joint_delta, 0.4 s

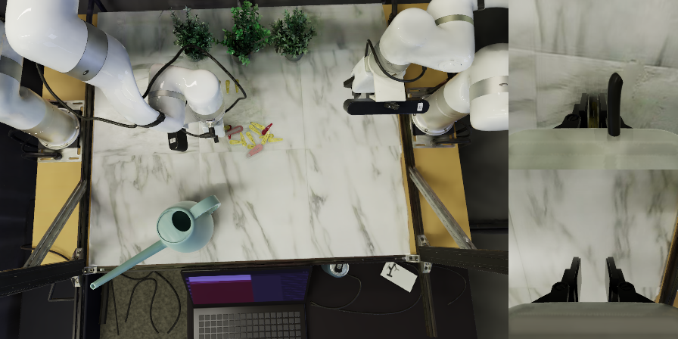R joints -6 -47 -9 0 55 -97, 31 -304 126, 0 0 -100, -1 -100 0, 25. L joints -2 16 -48 0 31 171, -17 89 16, 0 1 -100, 99 12 0, 10. Camera -310 -8 967, 17 -1 -98, -4 -100 0

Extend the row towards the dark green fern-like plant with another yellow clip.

R500500500500500500499 L523441515504541390490
